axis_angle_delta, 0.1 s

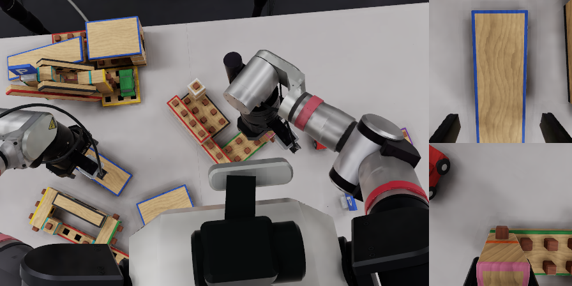R 294 -118 53, -21 -15 -97, -57 82 0, 31. L 263 326 45, -15 -21 -97, -79 62 -1, 83. Camera 82 21 1224, 15 -2 -99, -10 -100 0

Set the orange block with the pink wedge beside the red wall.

right position: 0.0 -0.1 -0.2; rotation: -0.58 -0.20 0.79 0.2; gripper: 0.0
left position: 0.0 0.0 0.0; gripper: 8.3
